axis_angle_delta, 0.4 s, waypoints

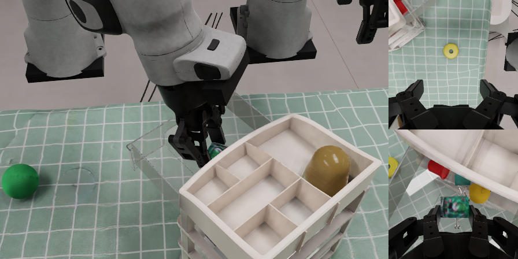R 425 22 160, 15 27 -95, 86 -50 0, 42. L 321 248 300, -5 3 -100, -100 3 5, 85. Camera 843 -58 689, -65 8 -75, 13 99 0

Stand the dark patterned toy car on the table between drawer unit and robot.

right position: -0.9 -0.6 7.2; rotation: 0.85 -0.52 0.11 0.8; gripper: 2.1
